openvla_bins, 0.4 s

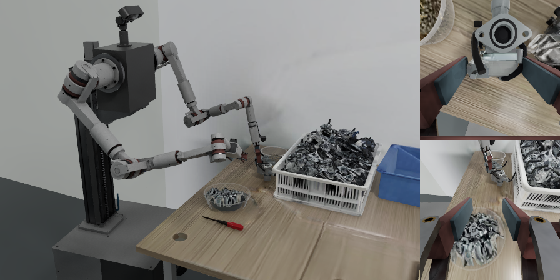R 113 77 1726, 28 27 92, 94 12 -32, 44. L 253 97 2145, 21 92 32, -4 34 -94, 69. Base. Head 0 54. Camera 892, 0 -94 -34

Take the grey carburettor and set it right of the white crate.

128 128 128 128 128 128 144 128 128 128 128 128 128 82 128 128 128 128 128
